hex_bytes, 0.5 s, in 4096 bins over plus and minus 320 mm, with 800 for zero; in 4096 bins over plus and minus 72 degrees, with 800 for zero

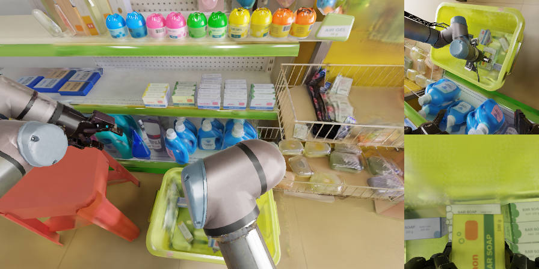R -40 986 343, 3 99 15, 98 0 -18, 65. L -301 438 360, 49 85 19, -84 52 -14, 88. Camera 1093, -4 76 65, 100 5 0

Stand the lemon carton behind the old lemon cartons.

85F7A858986C829780B647FF7FE7FF800800800000
